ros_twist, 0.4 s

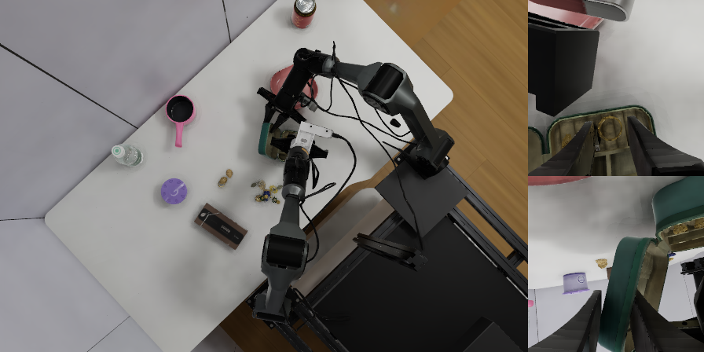R 366 -43 75, -20 82 -54, -98 -13 17, 23. L 280 -85 46, 26 -41 -87, -84 -54 0, 29. Camera 216 134 1436, 4 -5 -100, -69 -72 0

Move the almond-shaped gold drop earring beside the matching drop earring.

right_twist: {linear: {x: 0.000, y: 0.000, z: 0.000}, angular: {x: 0.00, y: 0.00, z: 0.00}}
right_gripper: {position: 0.021}
left_twist: {linear: {x: -0.017, y: 0.080, z: 0.144}, angular: {x: 0.07, y: 0.00, z: -0.04}}
left_gripper: {position: 0.028}
